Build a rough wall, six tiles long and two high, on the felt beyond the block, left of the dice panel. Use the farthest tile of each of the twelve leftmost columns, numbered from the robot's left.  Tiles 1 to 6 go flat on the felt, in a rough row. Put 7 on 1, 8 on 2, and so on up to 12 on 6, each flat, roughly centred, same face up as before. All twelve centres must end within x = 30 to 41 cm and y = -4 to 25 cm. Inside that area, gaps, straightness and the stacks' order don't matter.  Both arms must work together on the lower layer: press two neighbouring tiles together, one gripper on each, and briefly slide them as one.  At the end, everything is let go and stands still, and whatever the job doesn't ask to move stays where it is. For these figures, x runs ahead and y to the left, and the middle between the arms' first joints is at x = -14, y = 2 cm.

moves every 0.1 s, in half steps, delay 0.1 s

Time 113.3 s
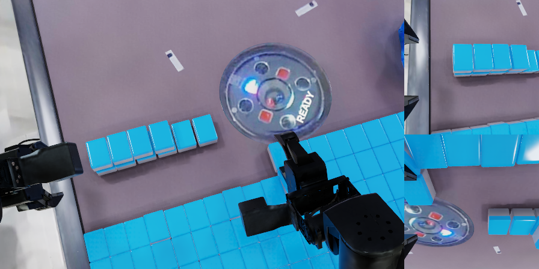C570 R536719322478567571481426564065e612646261 L436707307522593530525525406066e405621215

R497510514480500499500
R499506520480498499500
R498498524490498499500
R501496516476498500500
R500502504456496499500
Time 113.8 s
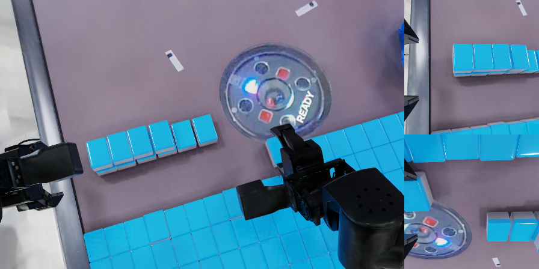C570 R535721325478576561479435573065e612644265 L436707307522593530525525406066e405621215

R499488516456496499500
R497488516458496499500
R501494518458496499500
R501498518458496499500
R501502520458498499500
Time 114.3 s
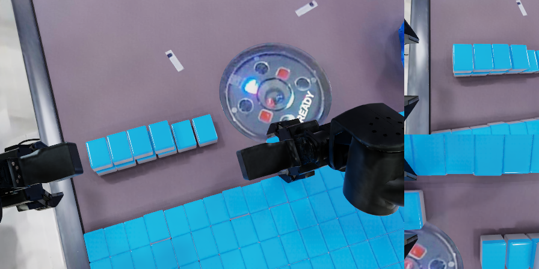C570 R535724322477596516473478594065e612636276 L436707307522593530525525406066e405621215

R495504516456496501500
R497500518476498500500
R499496520
R496498504
hold
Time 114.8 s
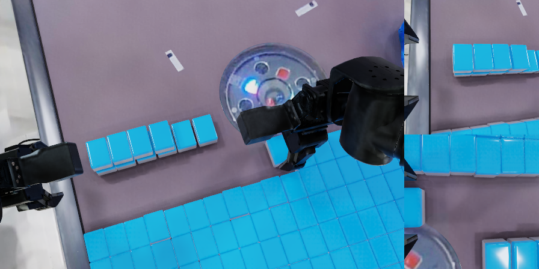C570 R535725324477597493471500596065e607634282 L436707307522593530525525406066e405621215

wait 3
R500508502
R502516500500502500500
R502518500
R500514496
R500512498
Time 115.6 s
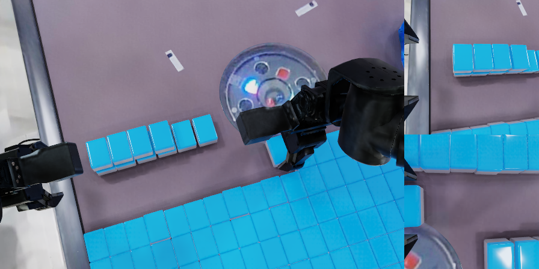C570 R534727324477597493472500596065e605635282 L436707307522593530525525406066e405621215

R500514498
R500512498
R500506496500500500472
R500504496502500500472
R500502496500500500482
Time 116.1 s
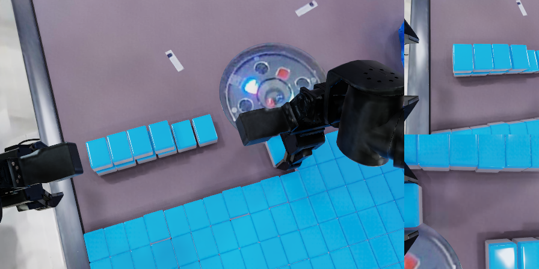C570 R534729325477597494472500596054e605635282 L436707307522593530525525406066e405621215

R502502496500500500488
R502502496500500500488
R502502498500500500488
R500494498
R498486498
R498488500
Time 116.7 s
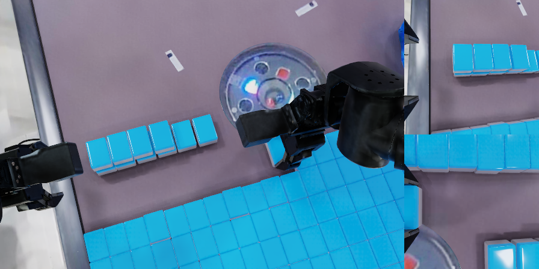C570 R534728324477597494472500596051e605635282 L436707307522593530525525406066e405621215

R498494504
R500496506
R500496506
R500496504
R500496504
R500496504
R500498504
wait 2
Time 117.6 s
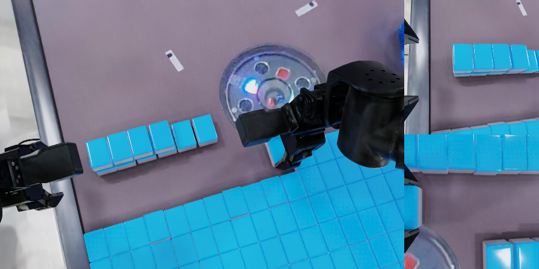C570 R534727324477597494472500596051e604635282 L436707307522593530525525406066e405621215

hold
R473490506
R445482510
R413474514
R401474515
R392474518
R392476518
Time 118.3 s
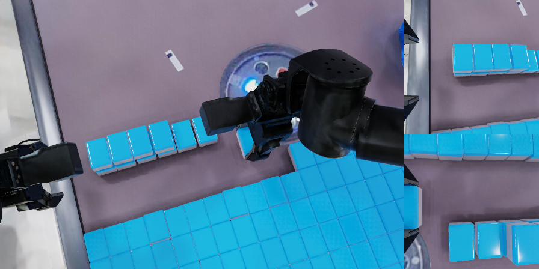C570 R517722327477597494473500596051e592636286 L436707307522593530525525406066e405621215

R392482518
R392488518
R411496513
R427500509
R460510505
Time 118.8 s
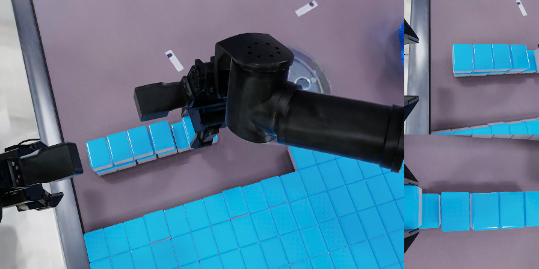C570 R495719331476597494473500596051e569634288 L436707307522593530525525406066e405621215

R478514498
R494514498
R496512496
R496508496
R498506494
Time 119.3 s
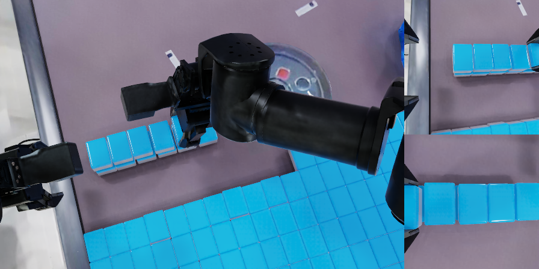C570 R489722332477597494473499596051e561633287 L436707307522593530525525406066e405621215

R498504494
R498504494
R498504494
R498504494
R498504494
R498504494
R498504494500498498516
R498502494500498498516
R500502498500500500512
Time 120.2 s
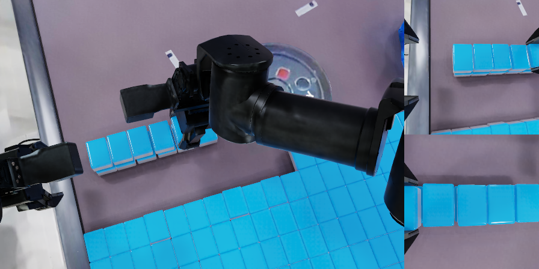C570 R489722332477597494472499596053e560633287 L436707307522593530525525406066e405621215

hold
hold
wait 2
R500486504514502501500
R500472504528502500500
R527474488530502500500
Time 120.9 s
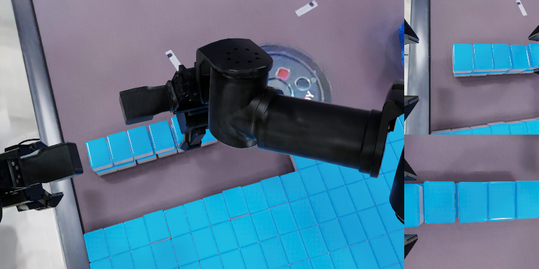C570 R489721333477597499473495596065e562633287 L436707307522593530525525406066e405621215

R556482480530502500500
R588494476528502500500
R602498472528502500500
R613506470528502500500
R611510468528502500500
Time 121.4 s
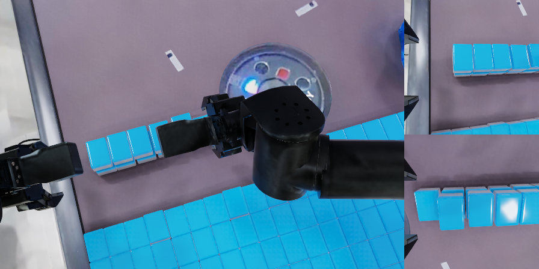C570 R504715331477593529476465591065e585639283 L436707307522593530525525406066e405621215

R613514468528504498500
R611514466528504498500
R611516464528504498500
R613518464526504498500
R594518471526504498500
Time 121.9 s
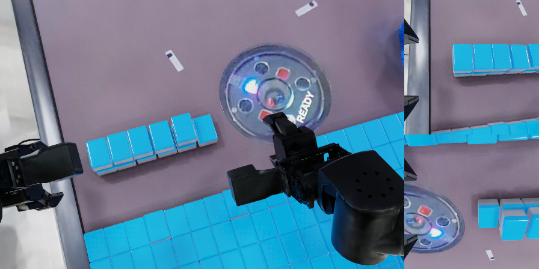C570 R534715326477577559480437575065e612641269 L436707307522593530525525406066e405621215

R578516476528504498500
R540512479514502499500
R515512483
hold
hold
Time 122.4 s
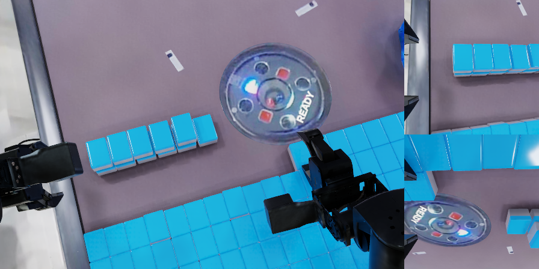C570 R546717322479568570481427565065e621641260 L436707307522593530525525406066e405621215

hold
R500508498
R500516498498500502500
R500516498
R502512500
R498512498
R498510500
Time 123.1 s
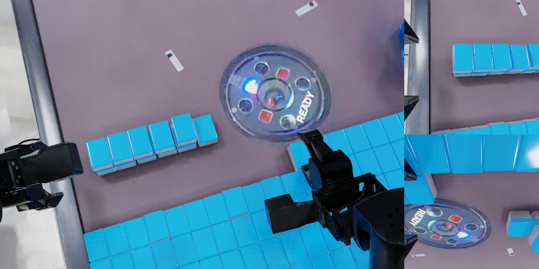C570 R546719323479568571481426565065e620641259 L436707307522593530525525406066e405621215

R498510500
R498510506
R495510510
R497510508
R495510510490500497500
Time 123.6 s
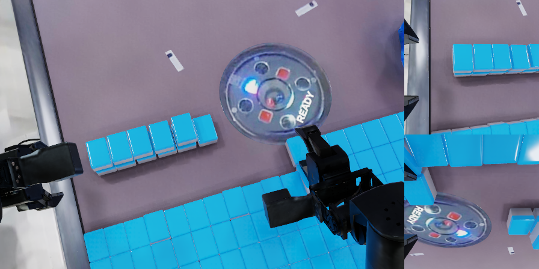C570 R545719325478567571481426565065e619642260 L436707307522593530525525406066e405621215

R495510514482500497500
R495508516480498497500
R497504516488498499500
R499500512476498496500
R500504502458498493500
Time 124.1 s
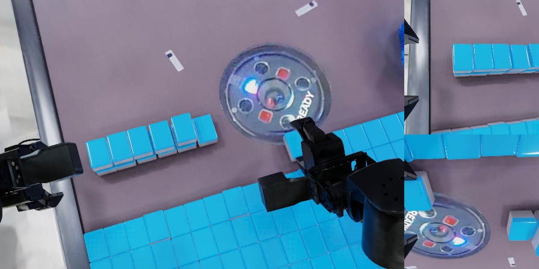C570 R544722327480579558479438576065e618640266 L436707307522593530525525406066e405621215

R495492512458498493500
R497494510458496493500
R497500510458496493500
R499502512458498493500
R495506512456498493500
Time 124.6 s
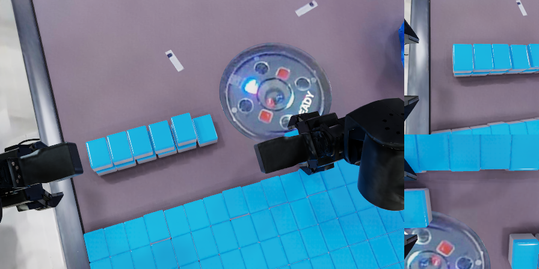C570 R544724325485597519473477594065e615634277 L436707307522593530525525406066e405621215

R495508514456498493500
R495502514478498496500
R497498514
hold
hold
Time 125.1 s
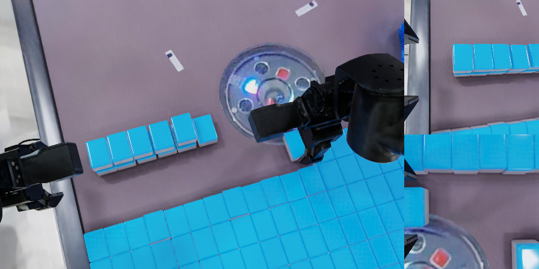C570 R544725327488599497471500596065e608632283 L436707307522593530525525406066e405621215

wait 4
R498508498500502500500
R498516498
R500520496500504500500
R500514496
R500512498
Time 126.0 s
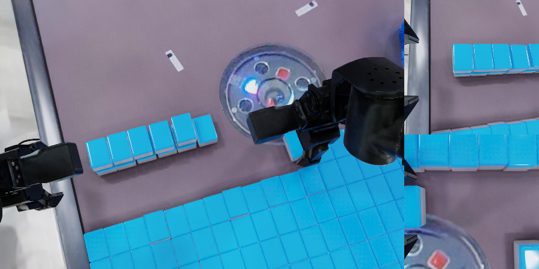C570 R543728327488599497473500596065e607633283 L436707307522593530525525406066e405621215

R500514500
R500508500500500500472
R500502498500500500472
R500500500500500500482
R500502500500500500488
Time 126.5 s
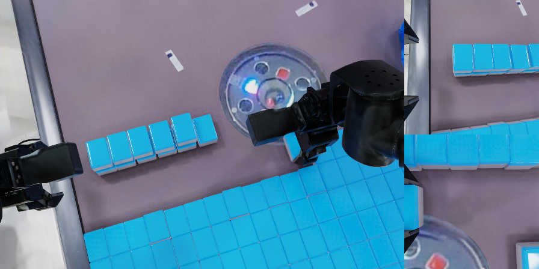C570 R543730327488599497473500596051e606634283 L436707307522593530525525406066e405621215

R500502500500500500488
R500500500500500500488
R498494498
R498486498
R498488500
R502492504
R502496502
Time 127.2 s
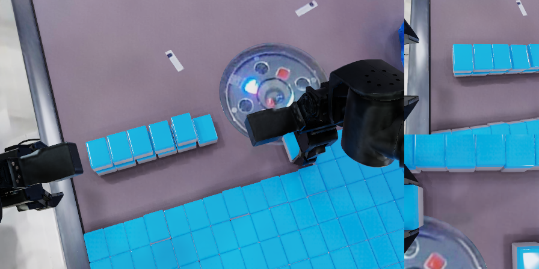C570 R543728326488599497473500596051e606633283 L436707307522593530525525406066e405621215

R502498502
R504498502
R504498502
hold
hold
hold
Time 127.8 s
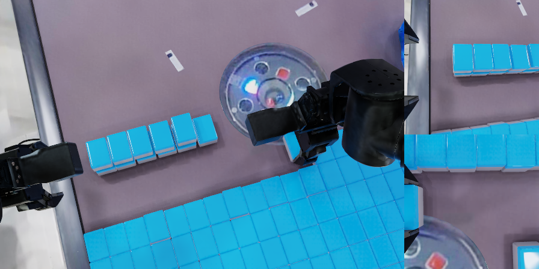C570 R543728326488599497473500596051e605633283 L436707307522593530525525406066e405621215

R473494506
R447488510
R415482514
R402480517
R394478518
R394478518
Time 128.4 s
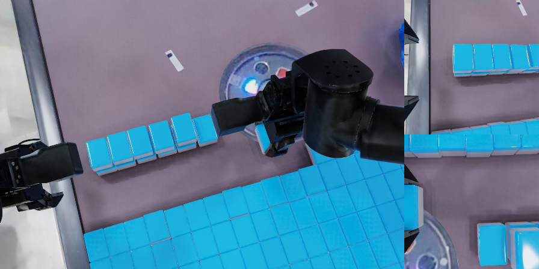C570 R529725329489599497474500596051e595634287 L436707307522593530525525406066e405621215

R396480518
R396482518
R413488516
R427494513500496500490
R460506505
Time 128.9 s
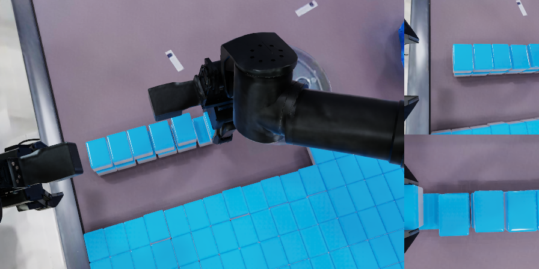C570 R503720334488599497473500596051e571633290 L436707307522593530525525406066e405621215

R480512499
R494514496
R496512494
R496508494
R498506496
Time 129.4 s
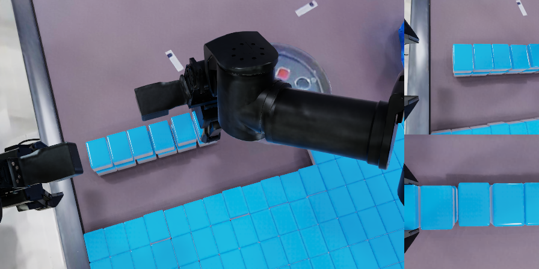C570 R500722335489599497472500596051e564632289 L436707307522593530525525406066e405621215

R496504496
R496504496
R496502496
R498502496
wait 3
R500500498500500500516
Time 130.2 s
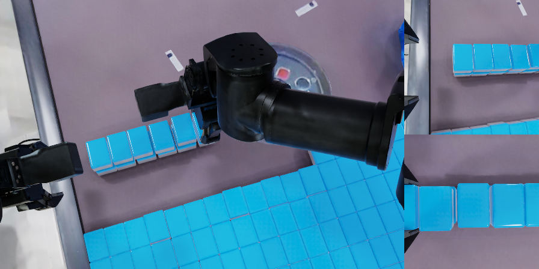C570 R500723335489599497472500596051e563632289 L436707307522593530525525406066e405621215

R500500498500500500516
R502502500500500500512
hold
hold
hold
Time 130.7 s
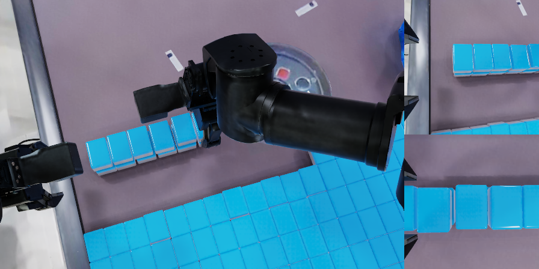C570 R499723334488599497472500596065e563632289 L436707307522593530525525406066e405621215

hold
R500478500
R500458500
R520438497
R543432493
R567438489
R579444484
